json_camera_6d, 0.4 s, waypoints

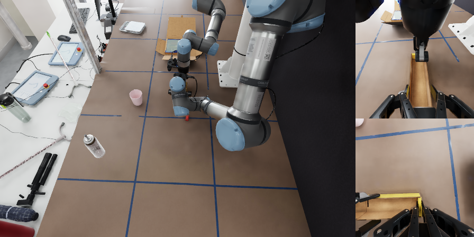R 38 -243 1381, 2 53 85, 15 -84 52, 10. L 21 -150 1313, 8 6 99, 99 12 -9, 66. Camera 1020, -1 -57 -82
{"right": {"position": [0.038, -0.243, 1.381], "rotation": [-0.989, -0.117, 0.093, 0.149, -0.841, 0.520], "gripper": 0.010}, "left": {"position": [0.021, -0.150, 1.313], "rotation": [0.120, -0.991, 0.051, 0.989, 0.115, -0.091], "gripper": 0.066}}

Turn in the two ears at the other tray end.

{"right": {"position": [0.038, -0.243, 1.381], "rotation": [-0.989, -0.117, 0.093, 0.148, -0.841, 0.520], "gripper": 0.000}, "left": {"position": [0.016, -0.127, 1.295], "rotation": [0.130, -0.976, 0.177, 0.989, 0.115, -0.094], "gripper": 0.065}}
